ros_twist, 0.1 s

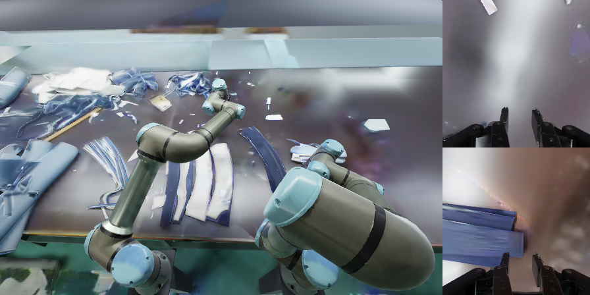R 341 -333 83, -6 25 -97, -97 -24 0, 31. L 862 -29 85, 20 -19 -96, 96 24 15, 31. Camera -93 1 915, 65 2 -76, 1 -100 -2

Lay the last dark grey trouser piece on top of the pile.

right_twist: {linear: {x: 0.000, y: 0.000, z: 0.000}, angular: {x: 0.00, y: 0.00, z: 0.00}}
right_gripper: {position: 0.030}
left_twist: {linear: {x: -0.111, y: 0.483, z: -0.015}, angular: {x: -0.10, y: 0.16, z: 0.36}}
left_gripper: {position: 0.031}
